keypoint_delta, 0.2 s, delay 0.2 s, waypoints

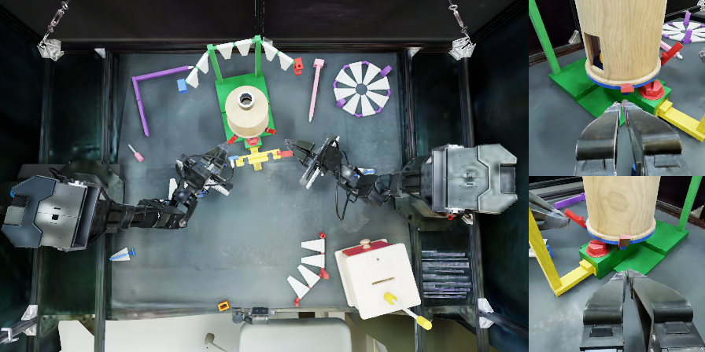R 81 789 157, -82 18 54, 55 -1 84, 0. L -84 792 150, 53 18 83, 84 2 -54, 0. Camera 857, 2 100 9, 100 -2 0

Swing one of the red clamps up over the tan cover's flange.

R500499501500501498500502498 L510489508503496498503497498
